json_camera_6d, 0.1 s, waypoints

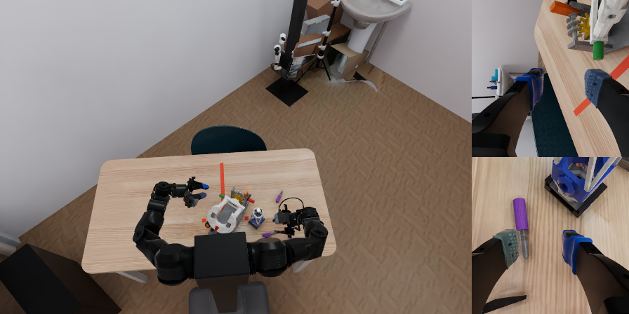R 183 317 1292, -67 38 64, -6 -89 46, 41. L -135 150 1241, 90 1 43, -28 78 56, 41. Camera 1334, -1 -51 -86
{"right": {"position": [0.183, 0.317, 1.292], "rotation": [-0.738, -0.269, -0.619, -0.062, -0.886, 0.459], "gripper": 0.041}, "left": {"position": [-0.135, 0.150, 1.241], "rotation": [0.332, 0.629, -0.703, -0.279, 0.777, 0.564], "gripper": 0.041}}

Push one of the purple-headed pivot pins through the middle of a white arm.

{"right": {"position": [0.187, 0.337, 1.292], "rotation": [-0.793, -0.169, -0.585, -0.184, -0.849, 0.495], "gripper": 0.041}, "left": {"position": [-0.140, 0.152, 1.243], "rotation": [0.338, 0.617, -0.711, -0.288, 0.787, 0.546], "gripper": 0.040}}
